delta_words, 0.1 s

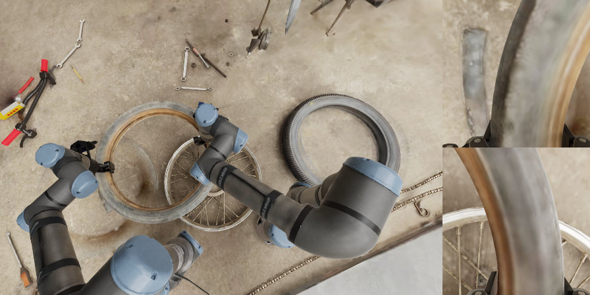R -50 916 303, 0 100 2, 95 -1 30, 61. L -521 913 155, 1 100 -1, 96 0 29, 65. Camera 1051, 0 96 29, 100 0 0

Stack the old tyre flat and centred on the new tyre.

R right 23 up 1 away 4 tipaway 0 close 40 L right 24 away 4 tipaway 0 close 40
